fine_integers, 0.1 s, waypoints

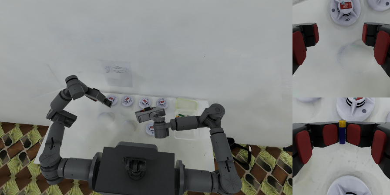R 508 18 32, 51 22 -83, 39 -92 -1, 2. L 526 333 98, 28 -12 -95, -38 -93 1, 106. Camera -135 -40 1271, 53 4 -85, 9 -100 1
50791,1761,3237,-28347,-5738,-8672,216,52588,33324,9801,29845,-5844,4671,10600

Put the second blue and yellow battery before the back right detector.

50746,1859,3318,-28345,-5744,-8596,16,52645,33319,9813,29839,-5831,4681,10599
